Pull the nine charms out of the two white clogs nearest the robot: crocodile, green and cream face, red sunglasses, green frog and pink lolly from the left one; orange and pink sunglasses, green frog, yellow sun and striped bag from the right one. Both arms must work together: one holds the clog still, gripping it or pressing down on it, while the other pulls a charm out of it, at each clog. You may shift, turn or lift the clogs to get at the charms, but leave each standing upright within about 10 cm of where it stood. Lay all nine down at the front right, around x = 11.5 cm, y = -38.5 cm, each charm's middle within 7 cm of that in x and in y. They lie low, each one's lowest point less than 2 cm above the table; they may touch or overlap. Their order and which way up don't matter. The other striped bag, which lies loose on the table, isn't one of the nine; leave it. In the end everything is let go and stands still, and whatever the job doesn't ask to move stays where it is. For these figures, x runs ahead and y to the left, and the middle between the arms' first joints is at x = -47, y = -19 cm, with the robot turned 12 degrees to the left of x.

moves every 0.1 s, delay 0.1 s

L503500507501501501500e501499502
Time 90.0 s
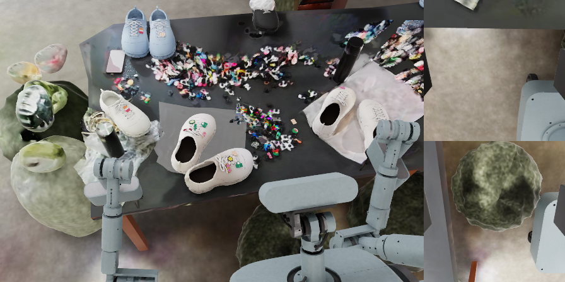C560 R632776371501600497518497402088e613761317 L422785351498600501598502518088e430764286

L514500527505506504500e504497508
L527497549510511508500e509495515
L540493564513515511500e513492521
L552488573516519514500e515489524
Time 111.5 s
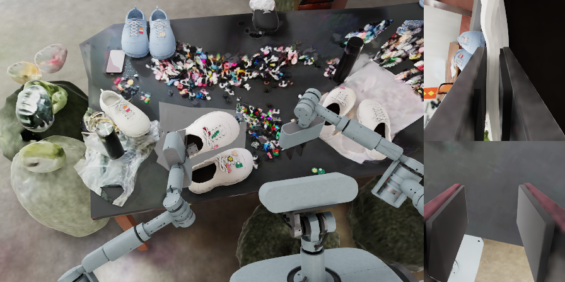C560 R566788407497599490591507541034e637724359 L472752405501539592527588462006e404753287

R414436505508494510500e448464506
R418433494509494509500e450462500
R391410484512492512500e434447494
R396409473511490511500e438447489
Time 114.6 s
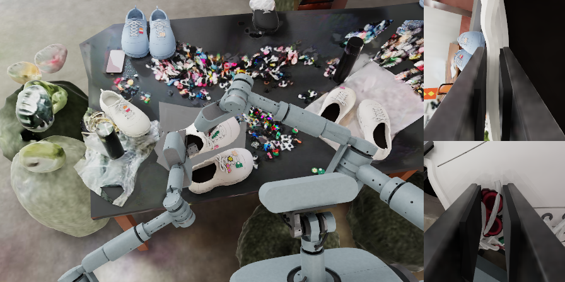C560 R493746404469594512578518560013e593696358 L473751405501539592528588462006e404753287

R504488498
R505487499
R505487499
R504487499
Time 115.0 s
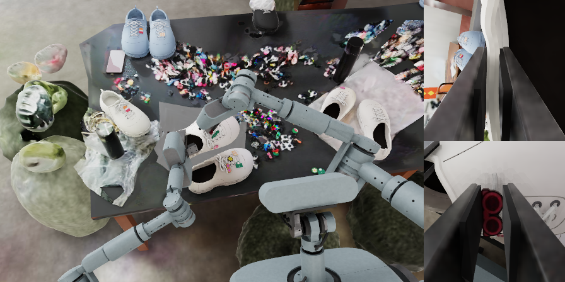C560 R495741404469595512578518560013e595694359 L472752405501539592527588462006e404753287

R504487499
R505486498
R503491499
R501497500
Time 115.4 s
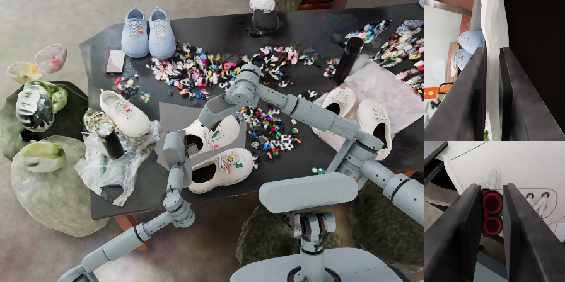C560 R496736403469594512578518560013e596693360 L472752405501539592527588462006e404753287

Re504497502
Re504496502
hold
hold
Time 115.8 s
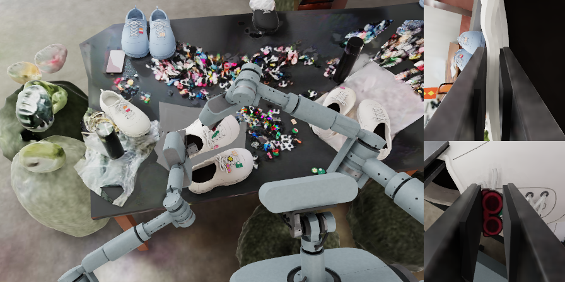C560 R496736403469594512578518560013e597692360 L472752405501539592527588462006e404753287

hold
R510509506498504500490e507508502
R540535519491516499490e522530504
R579568530483530497490e541556504
R614595531479540495490e557575497
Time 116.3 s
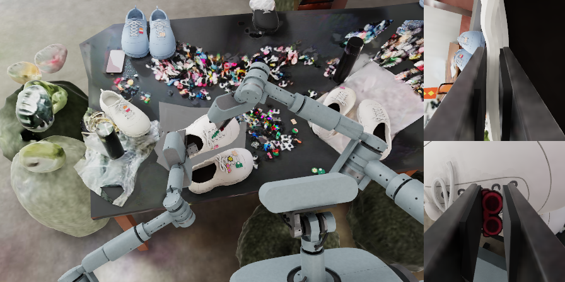C560 R509745408472596508587522543013e603700361 L472752405501539592527588462006e404753287

R639611520477546491490e568583485
R584567506487526494490e540547488
R587563495488526493490e541544482
R627581485485538487490e556555471
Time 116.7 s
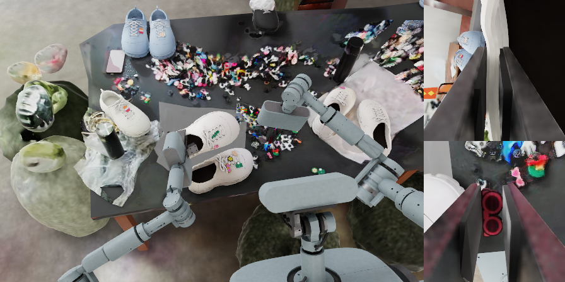C560 R555782416483598495598516486013e625727357 L472752405501539592527588462006e404753287

R584555487490523491490e537534480
R560536485493516493490e526523483
R558530485494516493490e524520483
R530517491497508497490e514511491
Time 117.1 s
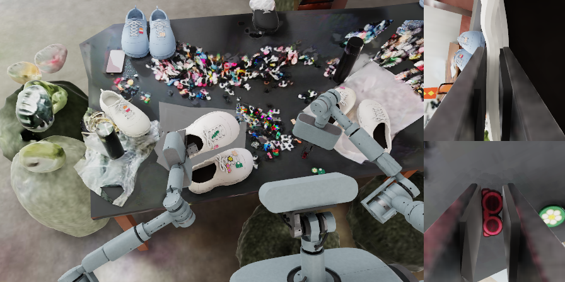C560 R592804410494599484587497450013e639741348 L472752405501539592527588462006e404753287

R503502499
hold
hold
hold
R500500500500500500514
